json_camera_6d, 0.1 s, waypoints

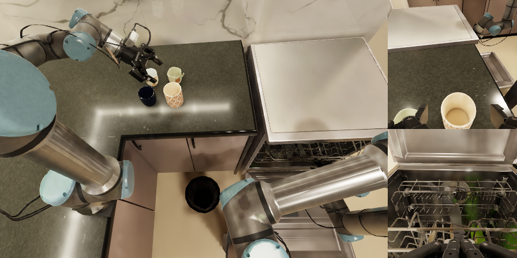R 638 167 1063, 5 -17 98, -100 5 6, 1. L -140 -224 813, 74 40 54, -17 89 -42, 88. Camera 1662, -7 -44 -89
{"right": {"position": [0.638, 0.167, 1.063], "rotation": [0.057, 0.984, 0.166, -0.997, 0.047, 0.062], "gripper": 0.001}, "left": {"position": [-0.140, -0.224, 0.813], "rotation": [0.654, -0.219, -0.724, -0.174, 0.888, -0.425], "gripper": 0.088}}

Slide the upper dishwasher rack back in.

{"right": {"position": [0.635, 0.123, 1.085], "rotation": [0.057, 0.984, 0.167, -0.997, 0.048, 0.059], "gripper": 0.000}, "left": {"position": [-0.140, -0.224, 0.813], "rotation": [0.652, -0.222, -0.725, -0.171, 0.888, -0.426], "gripper": 0.088}}
